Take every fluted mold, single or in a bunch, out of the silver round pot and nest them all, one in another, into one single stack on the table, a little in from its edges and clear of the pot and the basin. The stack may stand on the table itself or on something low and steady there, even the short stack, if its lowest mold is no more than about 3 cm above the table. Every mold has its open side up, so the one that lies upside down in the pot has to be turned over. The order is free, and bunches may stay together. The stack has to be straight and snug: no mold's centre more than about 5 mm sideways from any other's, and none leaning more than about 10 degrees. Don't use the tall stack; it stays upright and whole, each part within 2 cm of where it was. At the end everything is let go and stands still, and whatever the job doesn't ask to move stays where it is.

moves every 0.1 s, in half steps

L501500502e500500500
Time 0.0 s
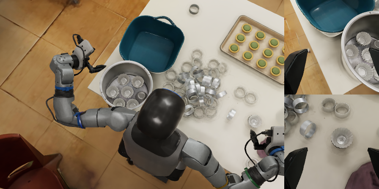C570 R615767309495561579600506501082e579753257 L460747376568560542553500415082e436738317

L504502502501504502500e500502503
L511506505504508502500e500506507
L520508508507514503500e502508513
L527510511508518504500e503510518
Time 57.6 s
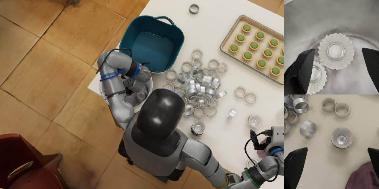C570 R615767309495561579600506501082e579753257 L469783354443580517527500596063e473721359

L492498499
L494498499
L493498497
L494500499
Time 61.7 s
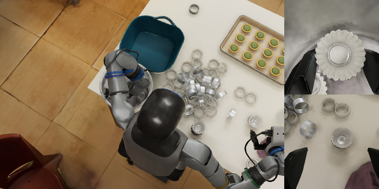C570 R615767309495561579600506501082e579753257 L468791354441579518529500596053e479722361

L502480499
L502460499
L512454489509486491490
L521462478516474481490
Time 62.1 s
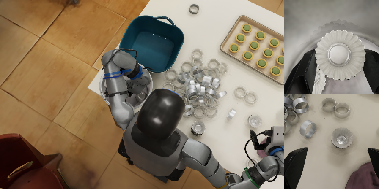C570 R615767309495561579600506501082e579753257 L470786354445581519526495596053e478717359

L541468471522458475490
L553470468523448474490
L568456475523442477490e508456477
L575446482521436478490e508456473
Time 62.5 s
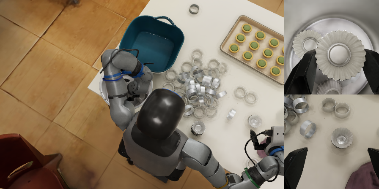C570 R615767309495561579600506501082e579753257 L480779350452586517495478598053e479707354

L590424489511436478490
L600408496505438479490
L603398484493444476490
L602398468482450471490
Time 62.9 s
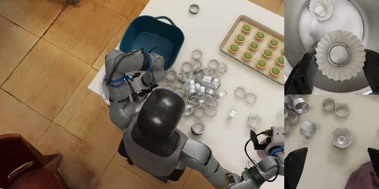C570 R615767309495561579600506501082e579753257 L496764350459591505460477589053e485698347

L612424483477450467490e535484483
L624450504474446467490e550512509
L637496522475444468490
L642520533482446474490
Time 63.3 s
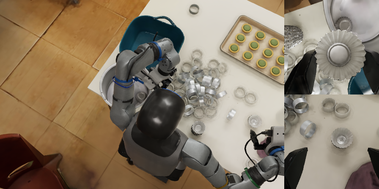C570 R615767309495561579600506501082e579753257 L516759350474595481432496573053e494700347

L644538521488448479490
L649534508491448480490
L645526477490450485490e559558508
L641518453488452489490e553556499
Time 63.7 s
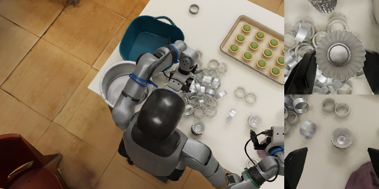C570 R615767309495561579600506501082e579753257 L539768350485594469414503552053e509712349

L622510420483460497490
L606506400480468502490
L574502400477476506490
L552500407479480508490
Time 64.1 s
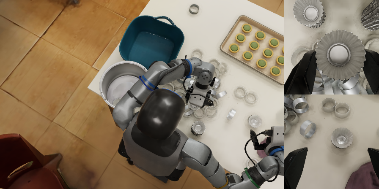C570 R615767309495561579600506501082e579753257 L554771333486589457407503537053e518718345

L534496430483486504490
L523496445486490505490
L517492471492494499490e503506498
L515490487495498496490
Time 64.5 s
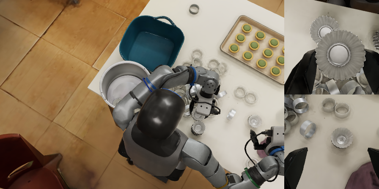C570 R615767309495561579600506501082e579753257 L557772324485585449405501531053e521719343

L510490500
L509490506
L508490504
L508492504
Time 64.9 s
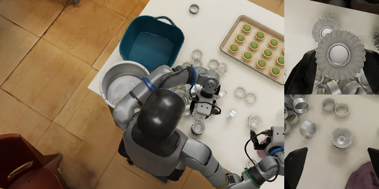C570 R615767309495561579600506501082e579753257 L557772324485585449405502532053e521720343

L507492503
L505494504
L502496503
L501496502
